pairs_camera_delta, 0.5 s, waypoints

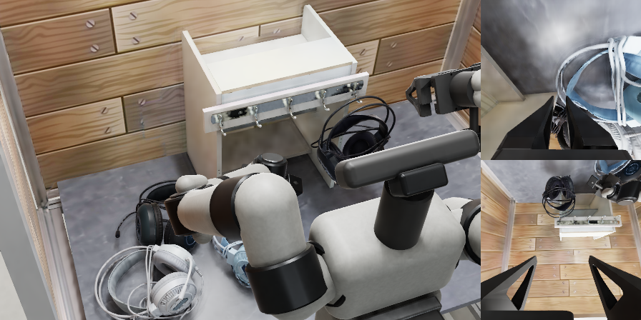R 341 -125 1111, -28 -10 95, -94 23 -25, 89. L 22 102 1516, -16 54 83, 3 84 -54, 20. Camera 1235, 0 -71 -71

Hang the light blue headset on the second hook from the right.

L: position x=-10 y=+25 z=+60 rotation rx=+0.0 ry=+0.8 rz=+0.4 grip=+1
